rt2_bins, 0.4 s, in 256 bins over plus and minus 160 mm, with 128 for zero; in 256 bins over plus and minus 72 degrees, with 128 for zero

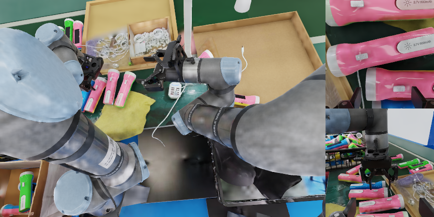R 418 245 211, 1 97 -26, 100 -1 0, 88. L 415 488 58, 7 -1 -100, -100 5 -7, 73. Camera 77 -1 776, 35 21 -91, 26 -96 -12

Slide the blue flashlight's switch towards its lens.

0 128 128 128 128 128 128 1 122 160 131 115 130 132 41
